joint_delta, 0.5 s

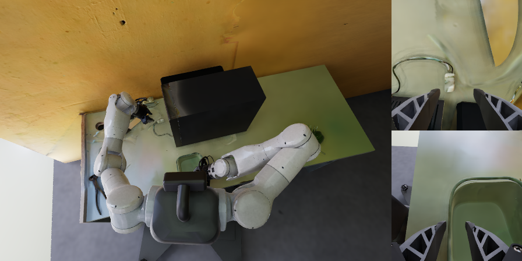R joints -163 45 116 -139 52 12 -8, 174 -22 74, 1 61 -79, 99 12 10, 28. L joints 42 -58 -60 -58 -158 -25 84, 534 228 69, 15 -39 -91, 93 36 0, 45. Camera -47 -40 1197, 39 1 -92, -2 -100 -2

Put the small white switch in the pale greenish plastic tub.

R716340353512456383708501 L500500500500500500500499
